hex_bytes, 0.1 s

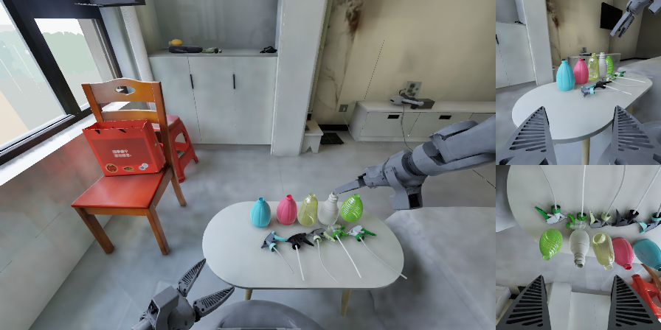R 367 474 511, -11 82 56, -98 0 -19, 119. L -100 645 302, 63 26 74, 76 0 -65, 119. Base. Camera 734, 0 59 81, 100 1 0

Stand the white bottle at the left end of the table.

80080080080080080001A80080080080080080002C839810800
